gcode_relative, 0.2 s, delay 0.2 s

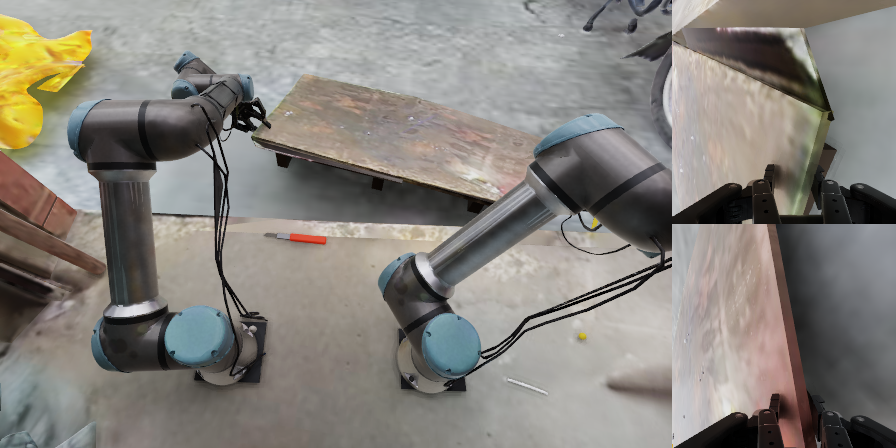R 528 -609 158, 36 58 -73, -71 -33 -62, 32. L 740 255 206, -12 -66 -74, -27 74 -62, 37. Camera -133 -18 1133, 48 1 -88, 3 -100 1

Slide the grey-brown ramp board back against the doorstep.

T1 G91 G1 X-0.9 Y1.4 Z0.1 A0.0 B0.0 C0.7 S0.2
T2 G91 G1 X-11.1 Y3.4 Z-0.3 A0.0 B0.0 C0.7 S0.4
